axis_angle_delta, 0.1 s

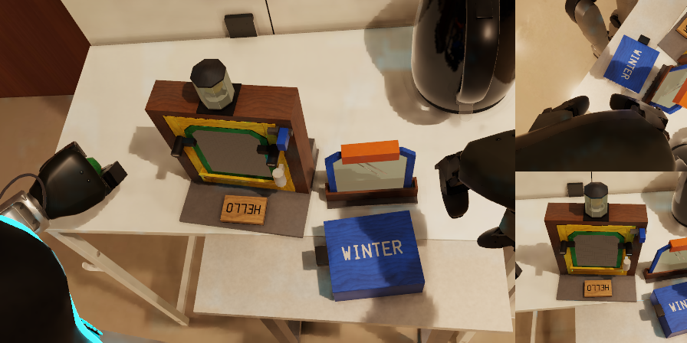R 252 -267 188, -25 25 -93, 74 67 -2, 27, tips -30 66 127, -27 100 122, -56 44 54. L 311 263 68, 59 36 -72, 50 -86 -1, 23, tips 7 70 130, 3 99 133, 43 41 59. Camera 22 -196 708, 44 27 -86, 21 -96 -20

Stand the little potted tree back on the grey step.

right rotation: -0.83 0.52 -0.23 0.1; gripper: 3.4; index: 0.0 -0.1 0.0; middle: 0.0 0.0 0.0
left position: -0.3 -4.4 0.2; rotation: 0.01 -0.18 -0.98 3.7; gripper: 0.0; index: 0.0 0.1 0.0
